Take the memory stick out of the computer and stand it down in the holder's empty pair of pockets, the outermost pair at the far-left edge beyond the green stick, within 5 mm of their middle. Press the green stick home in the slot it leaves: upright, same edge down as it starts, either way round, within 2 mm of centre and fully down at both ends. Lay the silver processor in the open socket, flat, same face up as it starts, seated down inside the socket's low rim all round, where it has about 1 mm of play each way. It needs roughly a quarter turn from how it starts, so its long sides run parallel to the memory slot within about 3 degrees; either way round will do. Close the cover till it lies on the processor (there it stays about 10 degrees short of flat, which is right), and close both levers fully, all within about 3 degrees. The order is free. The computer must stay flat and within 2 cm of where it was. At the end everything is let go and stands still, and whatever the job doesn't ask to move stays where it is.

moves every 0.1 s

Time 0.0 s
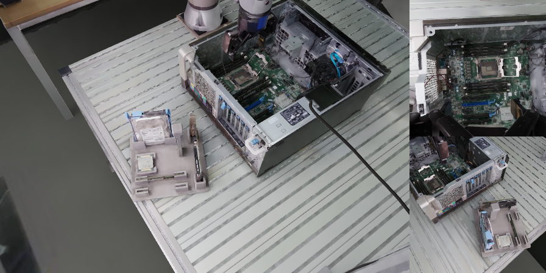C559 R529669421498599511586496550090

R503503500500507500493
R505506500499514501493
R511513500498529501480
R515519500497541502480
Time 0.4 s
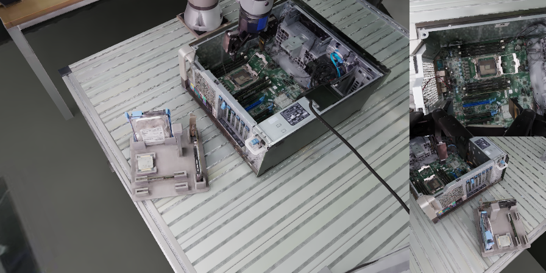C559 R530671421499599510592497540084

R519525499497552502471
R522528499496559503473
R522534499496563503469
R522539500496566503472
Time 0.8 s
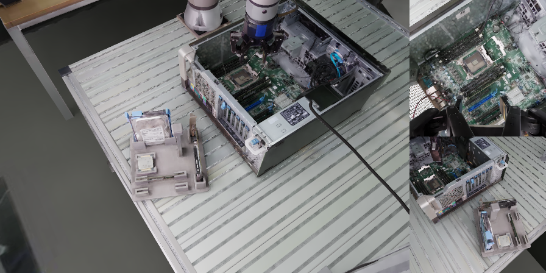C559 R534677421501600507600500495058

R519547500496565503472
R515554500496565502476
R511557500496558502480
R506558500497551502484
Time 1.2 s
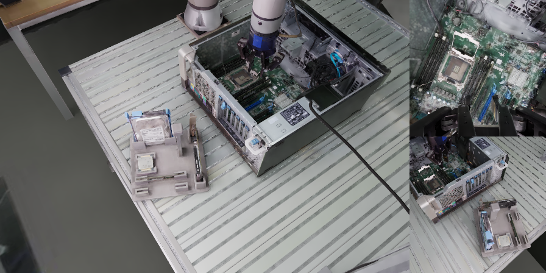C559 R538689420501600503583501445034

R503550500498541502488
R502543501498532501492
R501532501499524501494
R500525501499517501500
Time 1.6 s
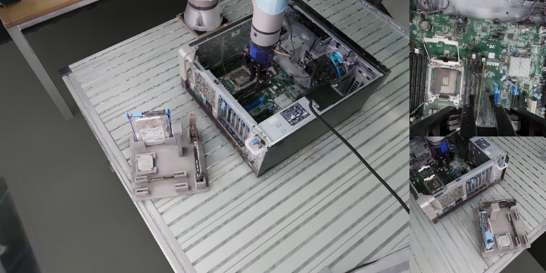C559 R539700420501600501563500423024

R500518501499512501500
R500513500499509501500
R500509500500506500500
R500505500500503500500
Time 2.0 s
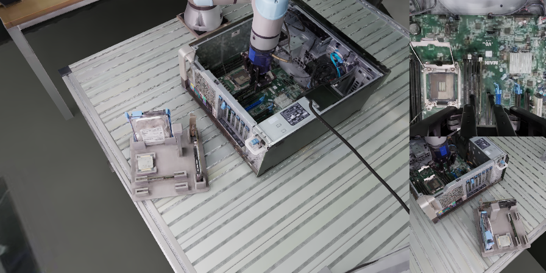C559 R539703420500600500557500418023

R500503500
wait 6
R500507501
R500513501
R500516501
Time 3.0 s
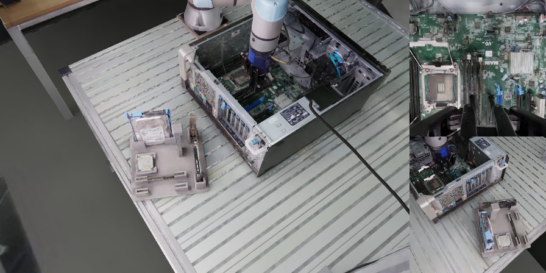C559 R539705421500600500556500417023

R500517501
R500515500
R500512500
R500508500
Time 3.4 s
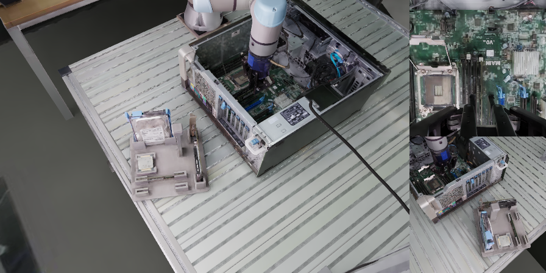C559 R539709421500600500556500417023

R500505500
R501503500500501500477
R501501500500501500477
R501501500500501500477
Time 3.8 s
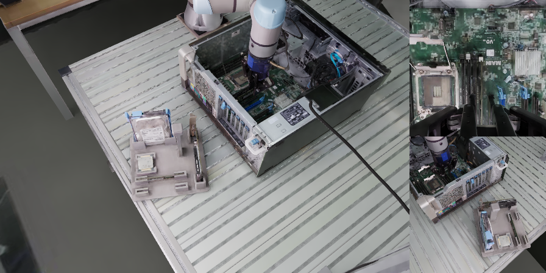C559 R539710421500600500556500417017

hold
R500500500500500500489
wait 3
R500489500
R500479500
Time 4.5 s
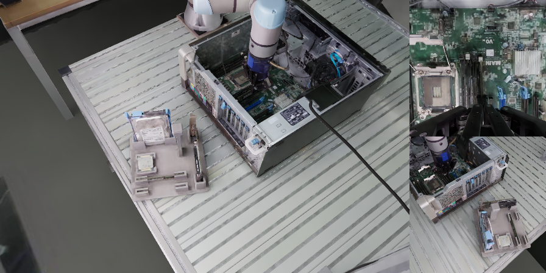C559 R539710421500600501555500417002

R500464500
R500450500
R500431499
R499417499
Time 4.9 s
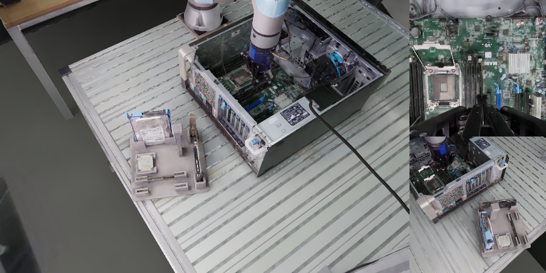C559 R539699421500600501555501417002

R496405496
R493397492499501500498
R477410475499504500498
R462424459499507500498
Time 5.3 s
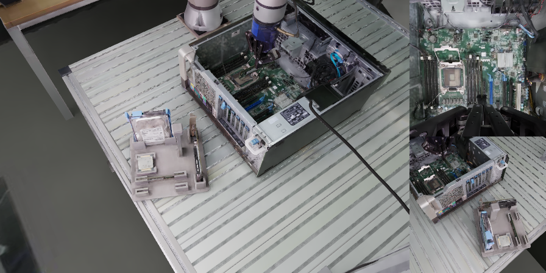C559 R537677418500600501554500416002

R448448442500509500498
R438467430500511500498
R432482423500512500498
R428491419500513500498
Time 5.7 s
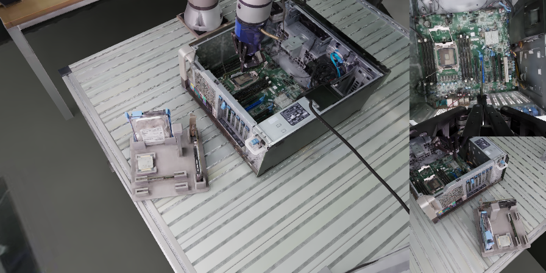C559 R524667403500600500547500412002

R426495418500513500498
R425498417500513500498
R425499417500513500498
R425499417500513500498
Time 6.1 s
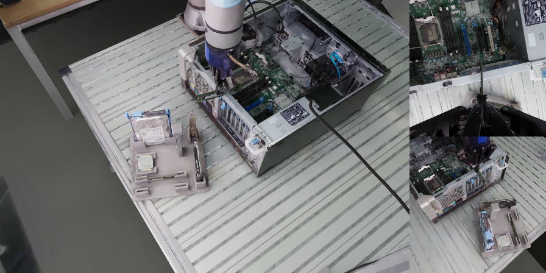C559 R507667383500600500537500407001

R425499416500514500498
R425499416500514500498
R428499419500513500498
R431499423500513500498
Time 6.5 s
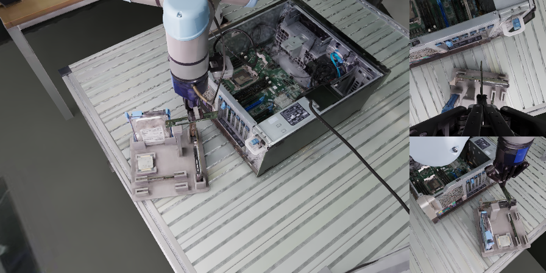C559 R490667362500600500526500403001

R439500433500511500498
R447500442500510500498
R457500454500507500498
R466499463500506500498
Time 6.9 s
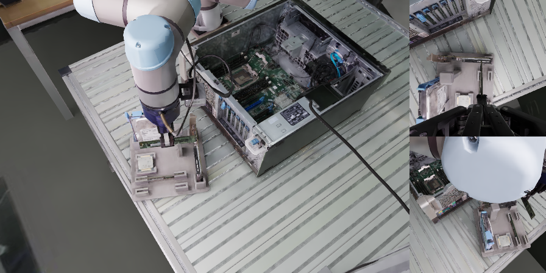C559 R477667347501600501518500402001

R474499473500504500498
R481499480500503500498
R486499486
R489499489
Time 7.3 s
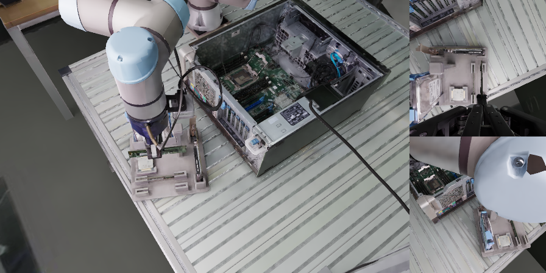C559 R473667342501600501515500401001

R492498493
R495498496
R496498498
R498499499
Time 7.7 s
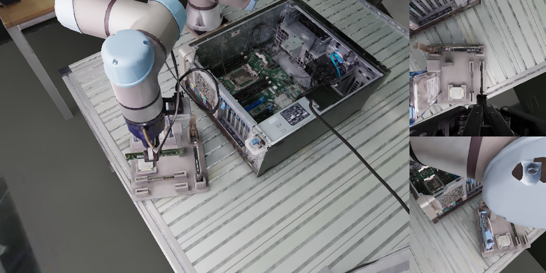C559 R471667341501600501515500401001

R498499499
R498499500
R498499500
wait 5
R500510499
R500521499
R499543497
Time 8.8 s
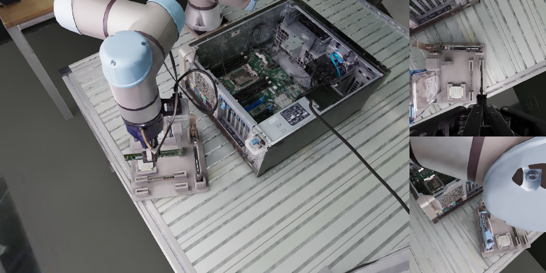C559 R471668340500600500515500401002

R498563497
R498576496500501500498
R498584496
R498578496
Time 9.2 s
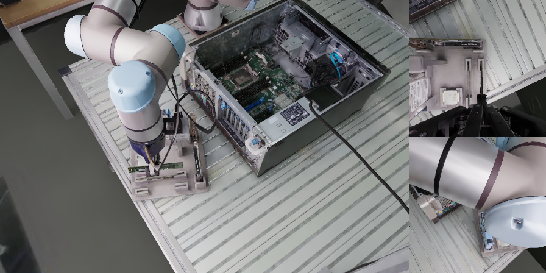C559 R470685339500600500514500401002

R498571497
R499557498
R499546498
R499535499
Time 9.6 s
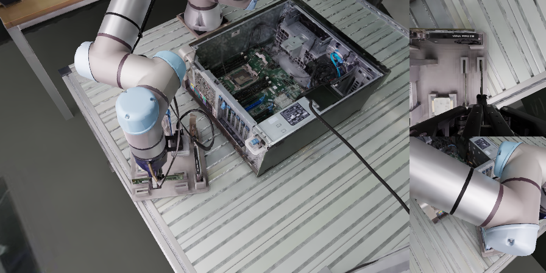C559 R469699338500600500514500401002

R500527499
R500520500
R500515500
R500510500
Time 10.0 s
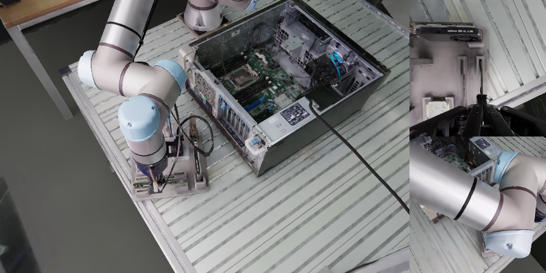C559 R469704338500600500514500401002

R500506501
R501504501
R501503501
R501502501
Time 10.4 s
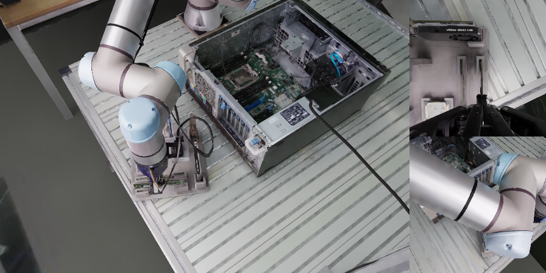C559 R469705338500600500514500401002

R501502501
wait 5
R500502499
R500505499
R500508499
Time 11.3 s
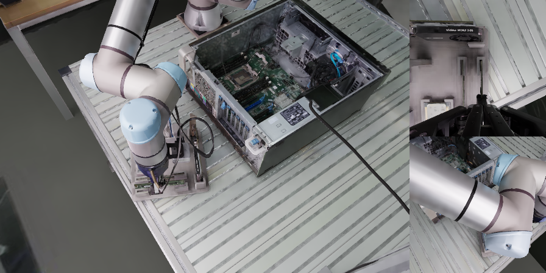C559 R469706338501600500514500401002

R500510499
R501511500
R502511500
R502511500
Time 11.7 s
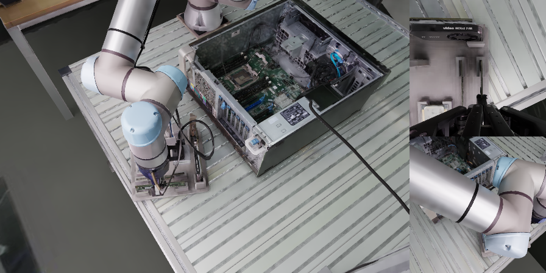C559 R470708338501600500514500401002

R502512500
R501513500
R500513500
R499514500
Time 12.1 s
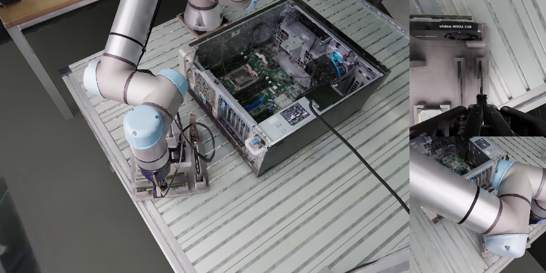C559 R470711338501600500514500401002

R497514500
R497511500
R497508500
R497505500
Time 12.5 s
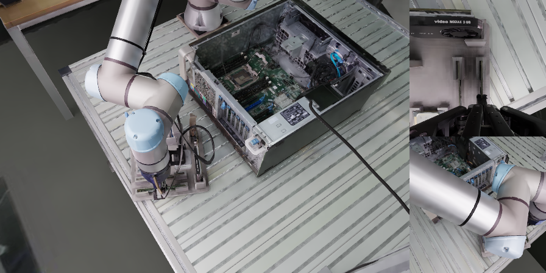C559 R470714338500600500514500401002

R498503500
R498502500
hold
hold
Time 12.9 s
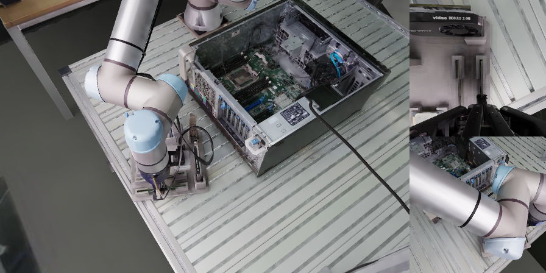C559 R469715338500600500514500401001

hold
hold
R500499500500500501518
R500499500500500501518
R500499500500500501518
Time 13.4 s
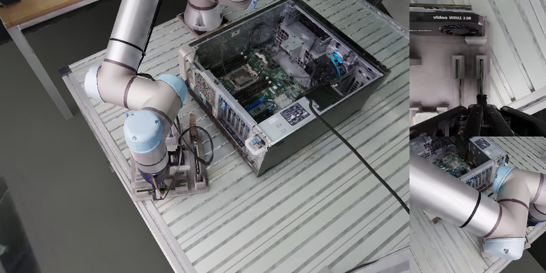C559 R469715338500600500514500401006

R500499500500500500518
R502488500500500500508
R502477500
R501471509
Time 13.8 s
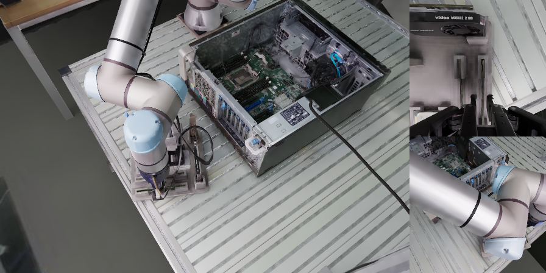C559 R469714339500600501514501401019

R499465516
R498478524
R497492530
R497505524
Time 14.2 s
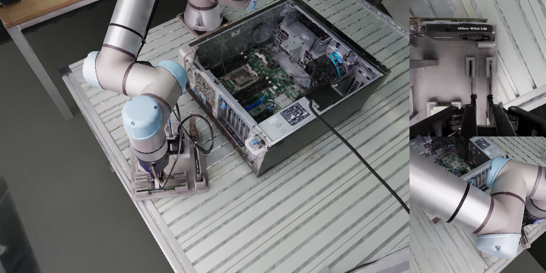C559 R469709343500600501514501401019

R498514517
R498516510
R499515505
R499512502
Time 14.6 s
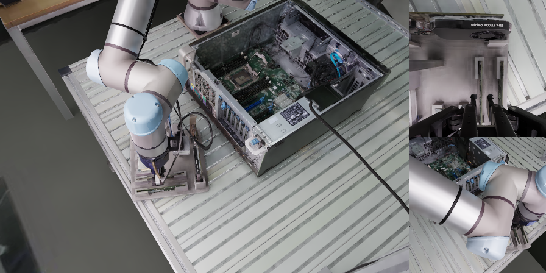C559 R469712346500600501514501401019

R499511501
R499508500
R499505500
R500503500
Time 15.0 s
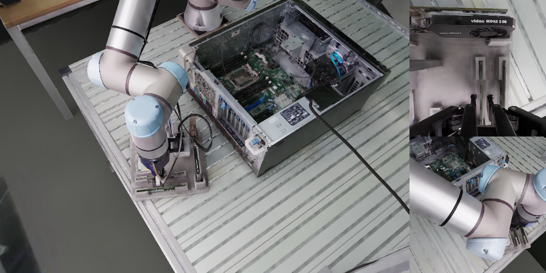C559 R469714347500600500514500401019

hold
hold
hold
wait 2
R500499500500500500480
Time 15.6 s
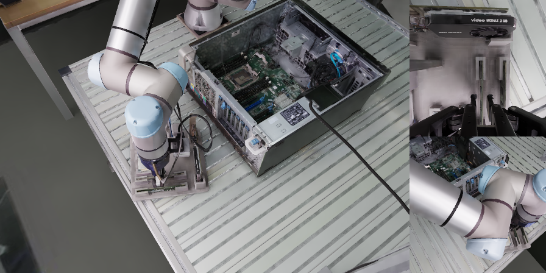C559 R469715347500600500514500401019

R500499500500501500480
R500499500500500500480
hold
R500499500500500500492
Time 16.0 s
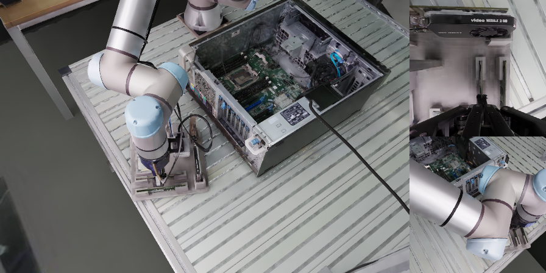C559 R469715347500600501514501401002

hold
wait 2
R500487500
R500475500
R499462502
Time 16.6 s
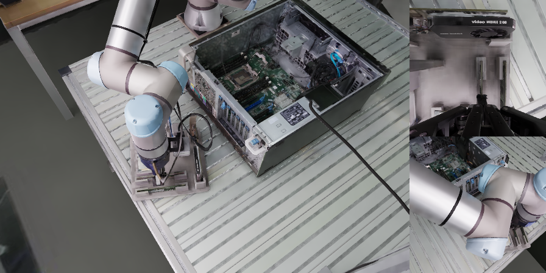C559 R469713347500600501514501401001

R499452504
R498455509
R497460513
R497469514
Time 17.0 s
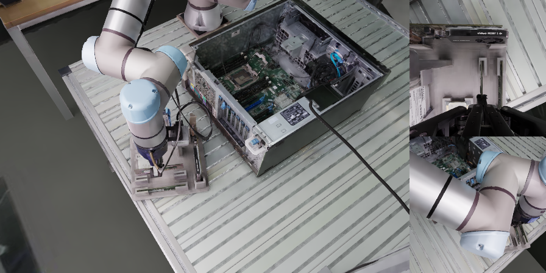C559 R468702349500600501514501401001

R498477514
R498484512
R499489509
R499492506
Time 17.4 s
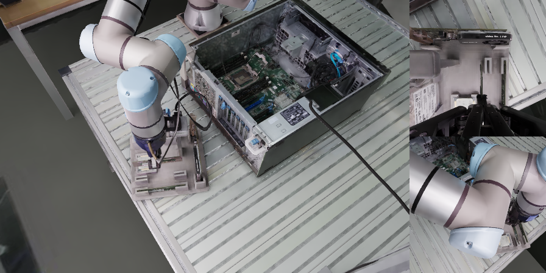C559 R468698352500600501514501401001

R499495504
R500497502
R500498501
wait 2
R500487500
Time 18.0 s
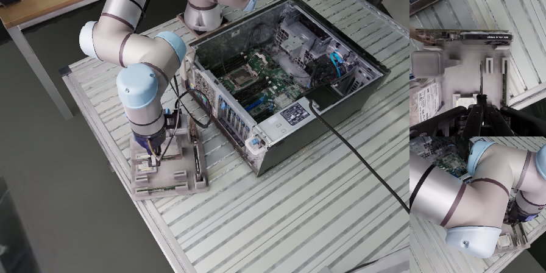C559 R468697352500600501514501401001

R500474500
R500450500
R499428499
R511416509499498500498
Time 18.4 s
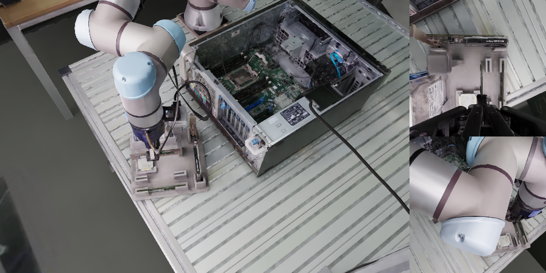C559 R468687353500600501514501401001

R522410520500496500498
R542428539500493500498
R559448554500489499498
R572469565500487499498
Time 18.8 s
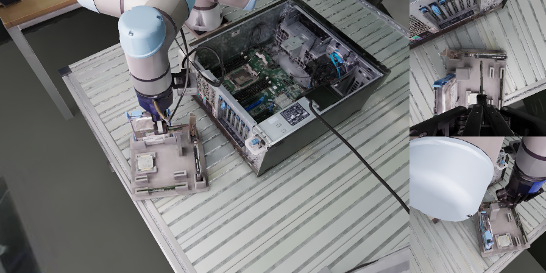C559 R476669360500600501519501402001

R579485573500486499498
R583493577500485499498
R585498578500485499498
R585500579500485499498
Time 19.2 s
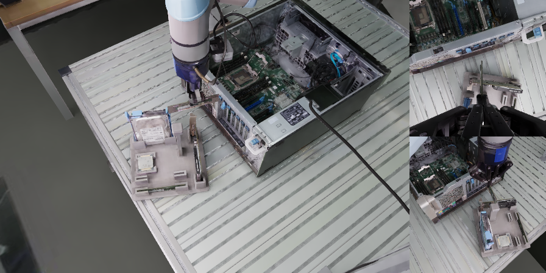C559 R495666378501600501530500405001

R585501579500485499498
R585501580500484499498
R585501580500484499498
R585503580500484499498
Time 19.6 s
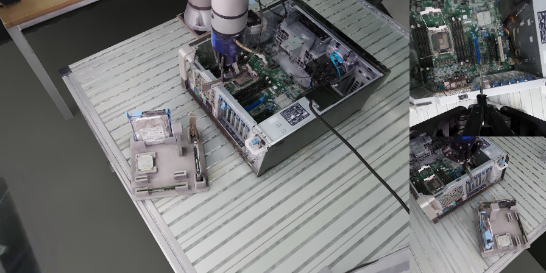C559 R516666398502600501543500409001

R585505580501485499498
R575528570501487499498
R564550560501489499498
R544572542500492499498
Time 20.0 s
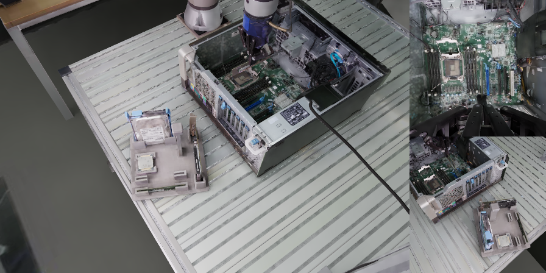C559 R534672415502600502553500415001

R528587527500495499498
R515585515500497500498
R508581508
R504566504
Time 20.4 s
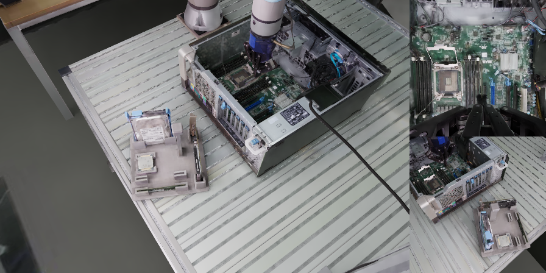C559 R539691420502600502555500417001

R502554503
R501540502
R501530501
R500522501
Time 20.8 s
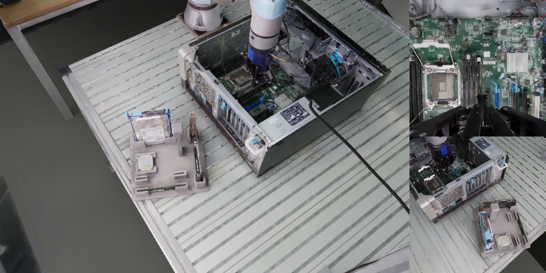C559 R539702420502600502556500417001

R500516500
R500511500
R500507500
R500504500
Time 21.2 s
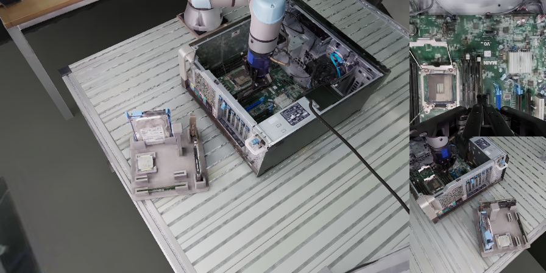C559 R539705420502600502556500417001

R500503500
R500502500
hold
hold
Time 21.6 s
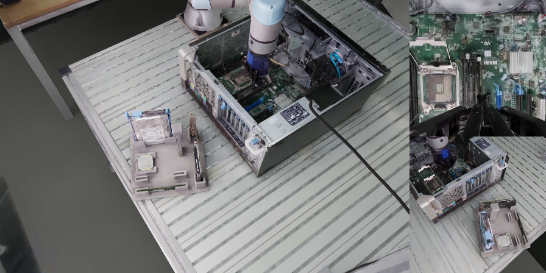C559 R539705420502600502556500417001

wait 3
R501501500
R501502500
R501504500
R500505500
R500504501
R499503501
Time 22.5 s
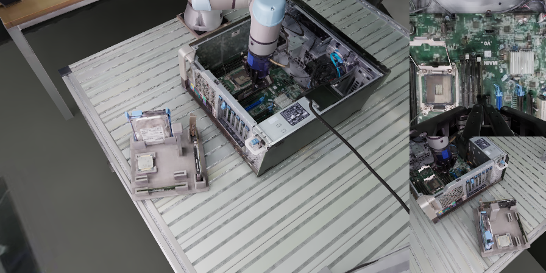C559 R539706420502600502556500417001

R499502502
R499502502
R498501502
R498501502
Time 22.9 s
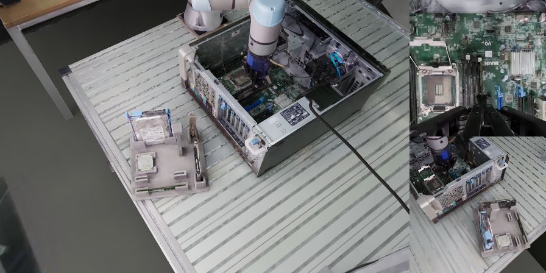C559 R539707421502600502556500417001

R498501502
R498500502
R498501501
R498501501
R498502501
R498502500
R498502500
R499502499
R499502498
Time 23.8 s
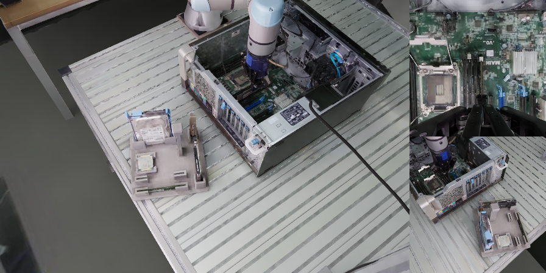C559 R539707421502600502556500417001

R500501498
R500501498
R501500497
R501500497
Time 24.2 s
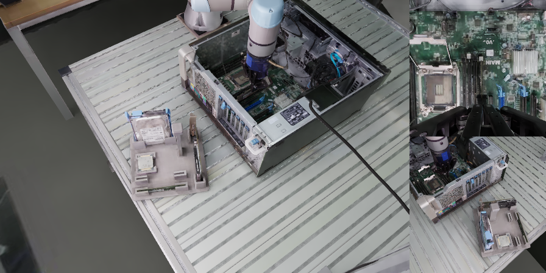C559 R539708421502600502556501417001

R501500497
R501500498
R500500499
hold
R499500500
hold
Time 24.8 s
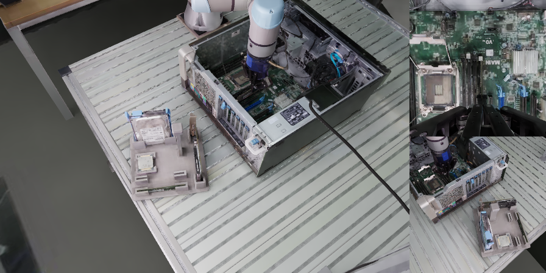C559 R539708420502600502556501417001

R499501501
R499501501499500500498
R500502500
R500502500499500501498
